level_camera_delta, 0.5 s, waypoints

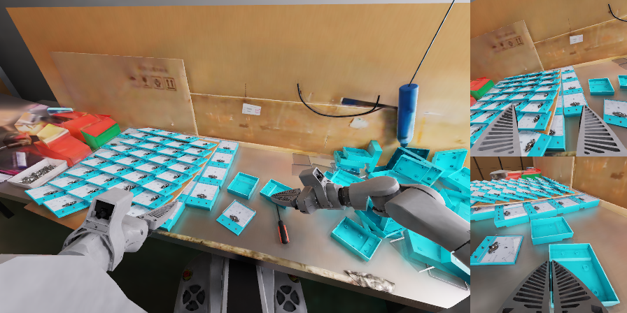R 151 545 486, -65 58 49, 60 0 80, 2. L -219 383 344, 4 38 93, 95 27 -15, 119. Base. Camera 578, 0 59 81, 100 0 0

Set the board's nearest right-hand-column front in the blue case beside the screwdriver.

R503470500500500500530 L464517491478509499500
